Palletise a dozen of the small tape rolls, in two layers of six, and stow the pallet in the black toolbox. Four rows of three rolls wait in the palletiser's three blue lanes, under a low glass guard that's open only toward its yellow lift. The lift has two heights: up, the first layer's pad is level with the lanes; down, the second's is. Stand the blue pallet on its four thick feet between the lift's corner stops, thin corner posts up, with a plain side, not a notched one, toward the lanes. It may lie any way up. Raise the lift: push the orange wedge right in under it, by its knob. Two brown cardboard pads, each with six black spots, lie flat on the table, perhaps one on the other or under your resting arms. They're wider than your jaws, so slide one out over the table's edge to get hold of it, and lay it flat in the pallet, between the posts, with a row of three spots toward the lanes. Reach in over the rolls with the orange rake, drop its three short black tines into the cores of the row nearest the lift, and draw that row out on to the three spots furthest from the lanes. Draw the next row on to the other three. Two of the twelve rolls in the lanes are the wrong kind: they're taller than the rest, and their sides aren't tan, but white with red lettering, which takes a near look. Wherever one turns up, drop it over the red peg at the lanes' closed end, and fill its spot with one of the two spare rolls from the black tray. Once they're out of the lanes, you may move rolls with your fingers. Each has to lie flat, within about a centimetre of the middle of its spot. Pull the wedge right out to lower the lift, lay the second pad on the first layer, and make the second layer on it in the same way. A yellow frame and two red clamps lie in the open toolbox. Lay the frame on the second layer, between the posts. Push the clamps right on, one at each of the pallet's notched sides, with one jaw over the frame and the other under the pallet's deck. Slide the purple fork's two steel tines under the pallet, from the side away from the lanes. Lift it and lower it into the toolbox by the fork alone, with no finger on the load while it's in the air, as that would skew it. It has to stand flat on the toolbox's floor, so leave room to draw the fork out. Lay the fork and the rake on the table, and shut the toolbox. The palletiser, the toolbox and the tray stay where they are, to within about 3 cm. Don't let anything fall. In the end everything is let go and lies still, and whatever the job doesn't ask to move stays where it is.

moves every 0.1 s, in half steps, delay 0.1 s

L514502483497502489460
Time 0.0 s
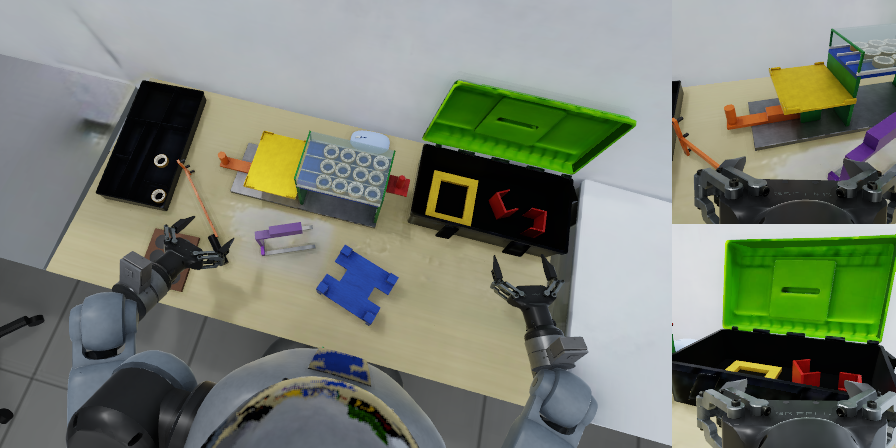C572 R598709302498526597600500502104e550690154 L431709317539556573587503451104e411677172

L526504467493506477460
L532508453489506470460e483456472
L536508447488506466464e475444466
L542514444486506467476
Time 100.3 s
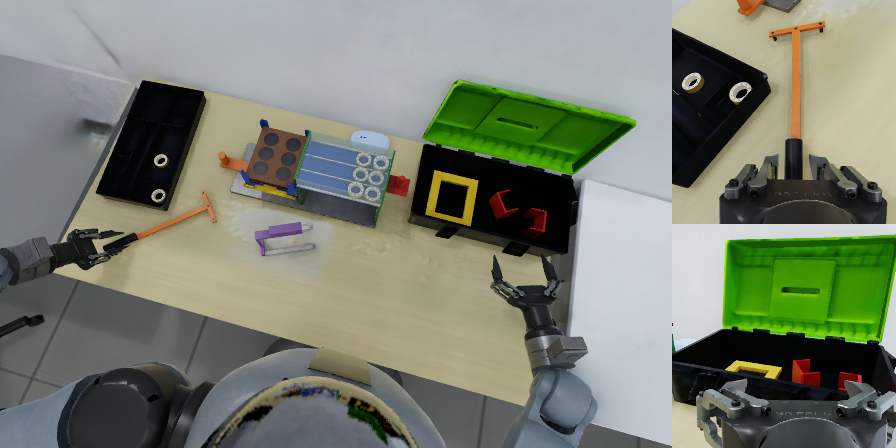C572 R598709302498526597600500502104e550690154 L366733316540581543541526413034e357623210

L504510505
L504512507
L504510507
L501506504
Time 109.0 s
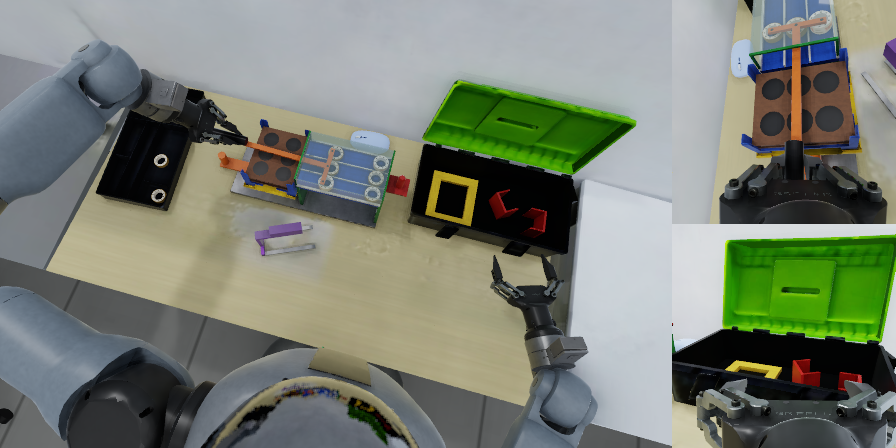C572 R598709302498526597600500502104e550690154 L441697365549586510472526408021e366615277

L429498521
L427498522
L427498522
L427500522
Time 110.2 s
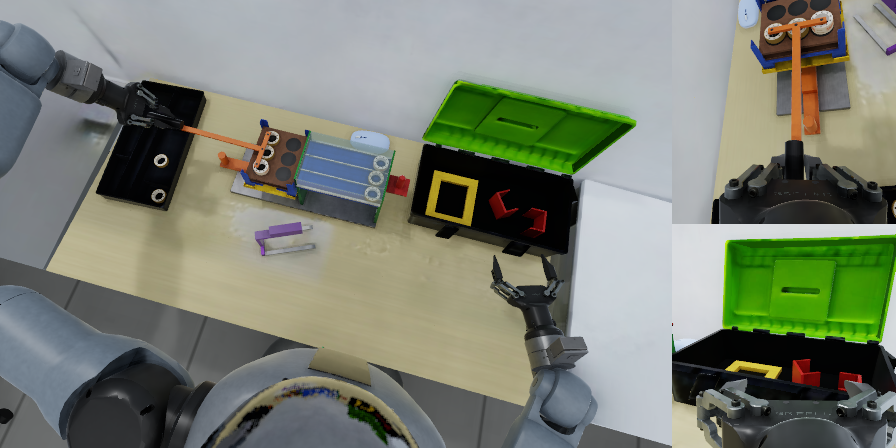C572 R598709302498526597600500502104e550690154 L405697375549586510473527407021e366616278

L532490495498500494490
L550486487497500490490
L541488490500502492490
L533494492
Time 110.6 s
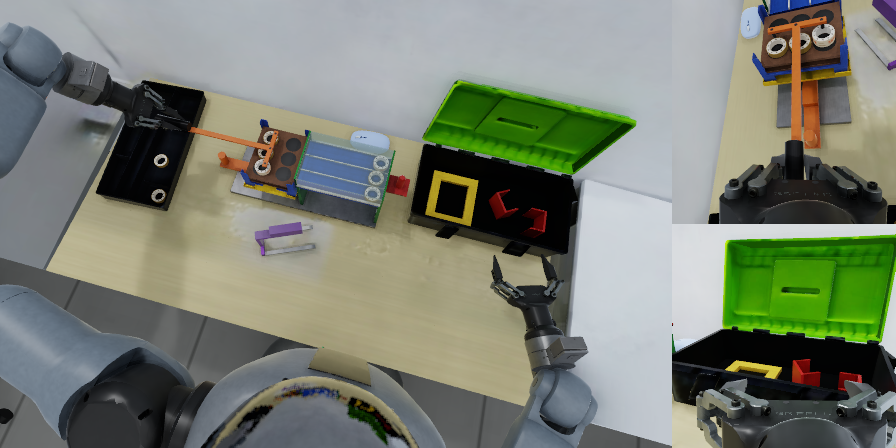C572 R598709302498526597600500502104e550690154 L411696373553585509475526407021e366614278

L531496493
L531496493
L525496494
L520498496
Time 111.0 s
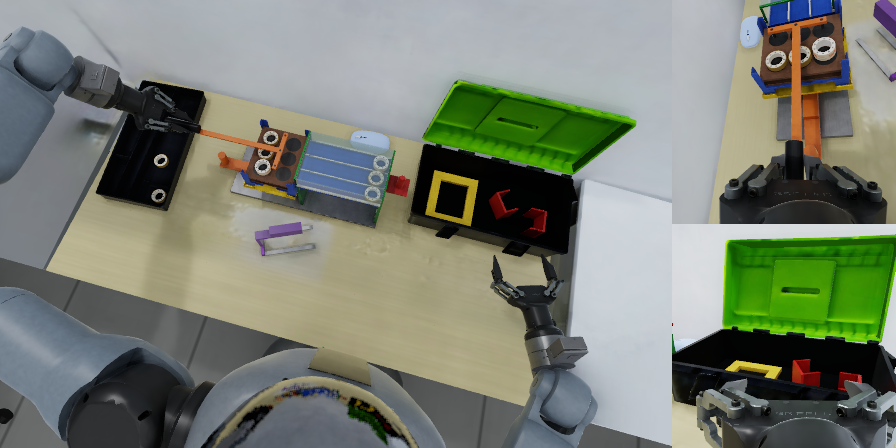C572 R598709302498526597600500502104e550690154 L416696372554584509475526407021e366615277

L516496497
L514496498
L512496498
L512496498
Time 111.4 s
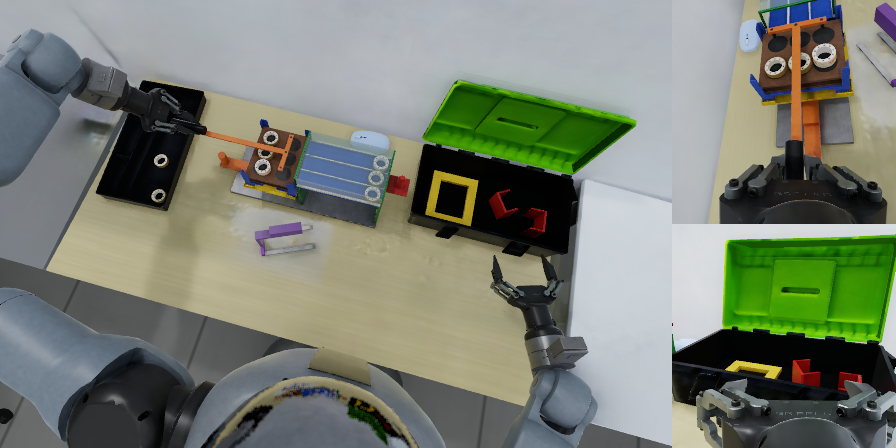C572 R598709302498526597600500502104e550690154 L419696371554584509475526407021e366615277

L512496498
L510496499
L504496501
L501496502e502490501
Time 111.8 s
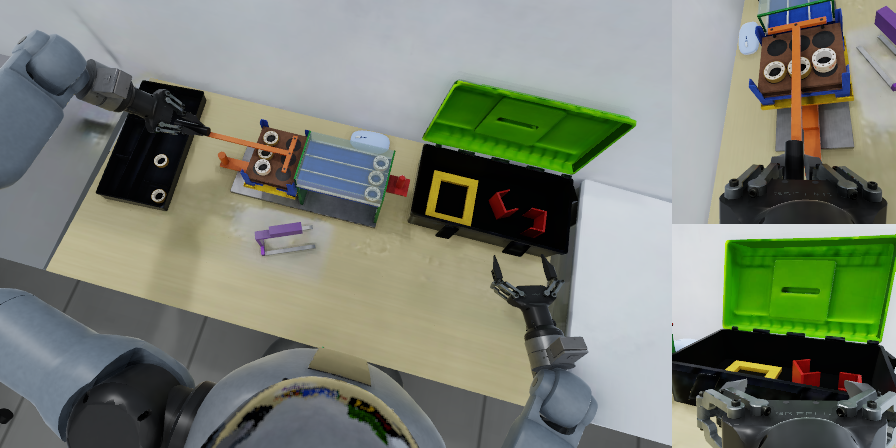C572 R598709302498526597600500502104e550690154 L421696370554584509474526407021e365614276

L501496502e502490501
L502496501
L503494503
L503496503
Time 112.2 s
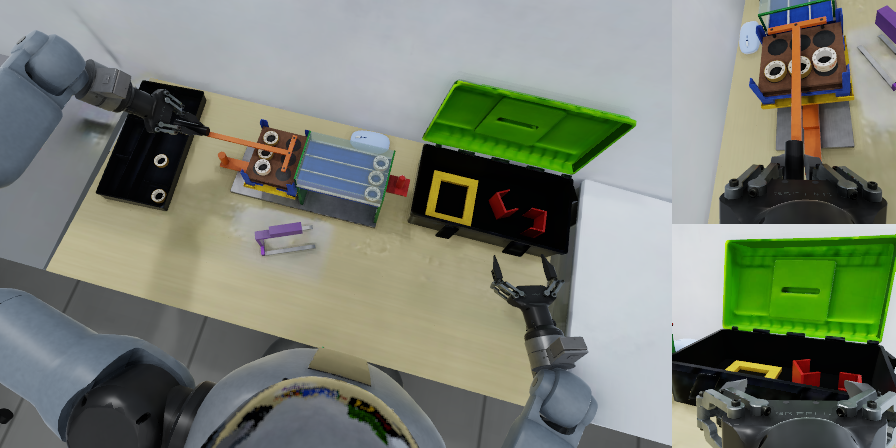C572 R598709302498526597600500502104e550690154 L421696370554584510475527407021e366613276

L502496501
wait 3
L524498495501500502490
L545500489501500504490
L564500483
L569498479
L573498478499502498490
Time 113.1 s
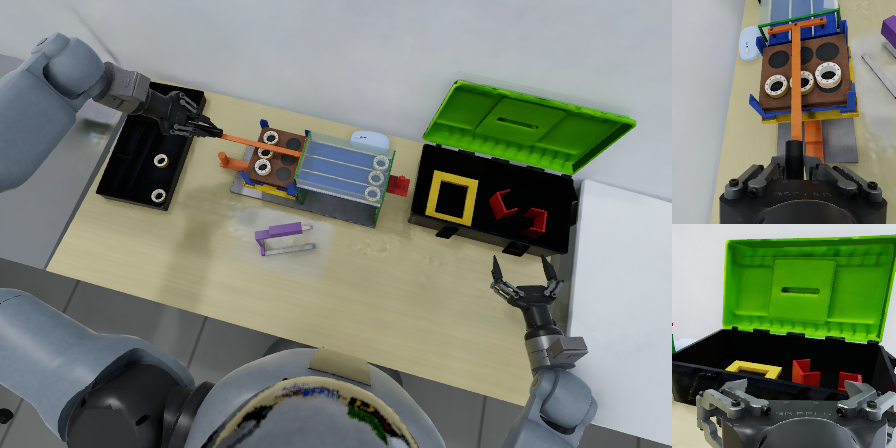C572 R598709302498526597600500502104e550690154 L430696369552585510475527407021e366613276

L575496480
L552496486
L552496486499504498490
L562496486
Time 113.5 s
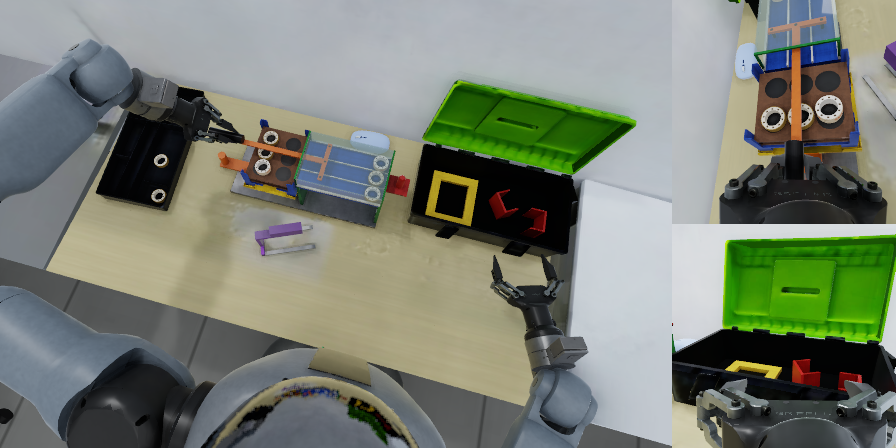C572 R598709302498526597600500502104e550690154 L442696365553584509475526407021e366612278

L554498486
L554500484
L562502484
L554500484
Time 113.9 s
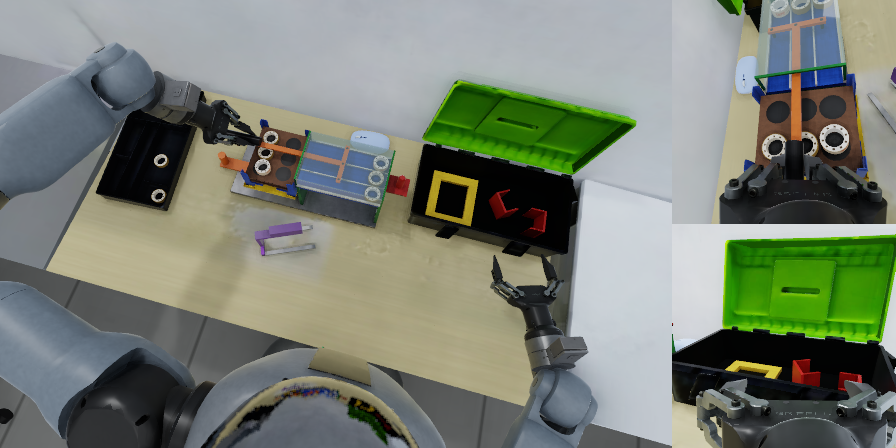C572 R598709302498526597600500502104e550690154 L454696363553584510475527407021e368611280

L554500484
L562500484
L553498482500504500490
L542500485
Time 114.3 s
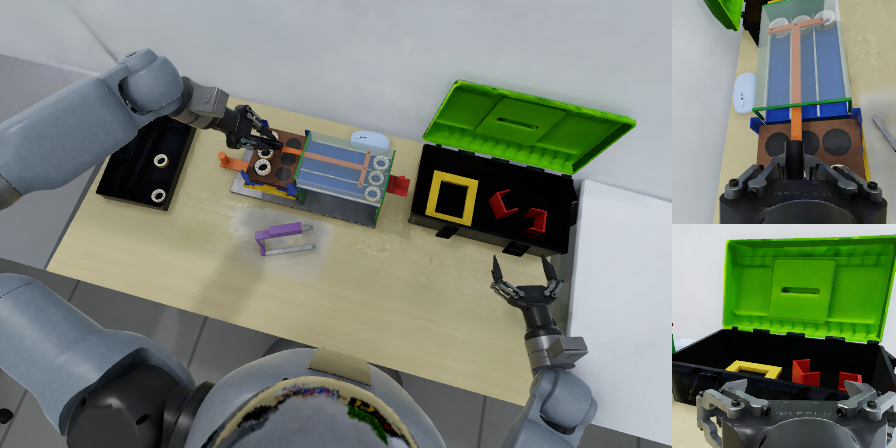C572 R598709302498526597600500502104e550690154 L465696360553584509474527407021e371610284

L543502489
L533504490502502506490
L513508494503502510490
L496502501502502506490
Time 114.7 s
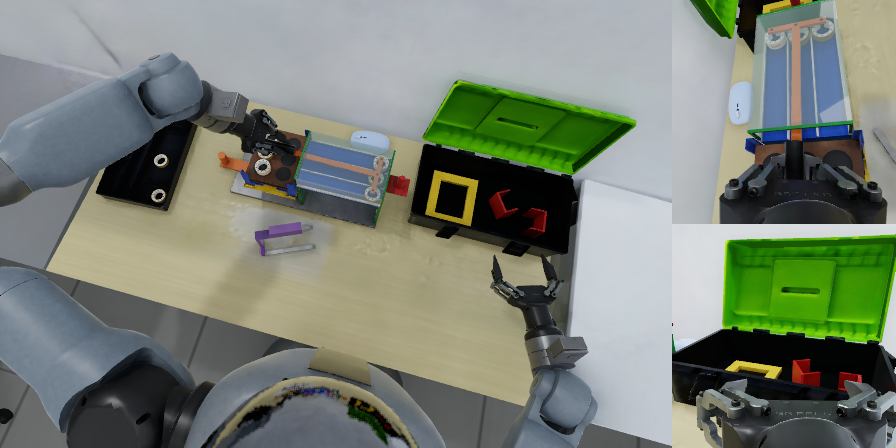C572 R598709302498526597600500502104e550690154 L471697358551586509472526408021e373609287

L487500504
L462500513
L443500517
L429500521500496500490
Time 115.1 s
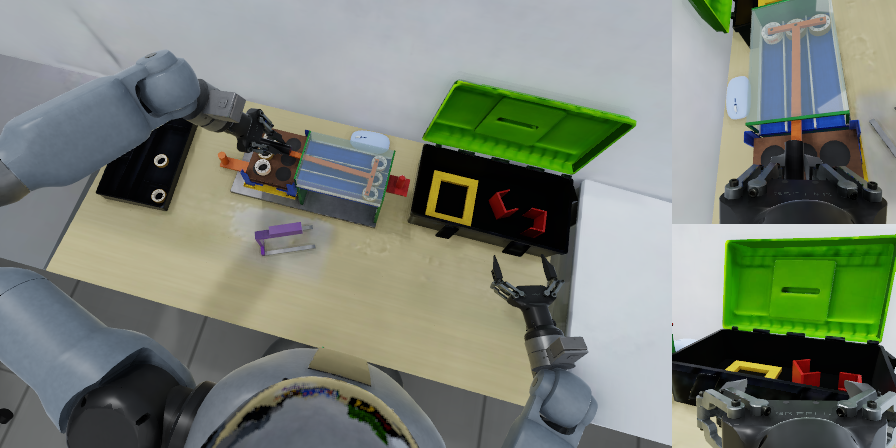C572 R598709302498526597600500502104e550690154 L467697359550586509471526408021e372609286

L429498521
L427498522
L427498522
L454500514
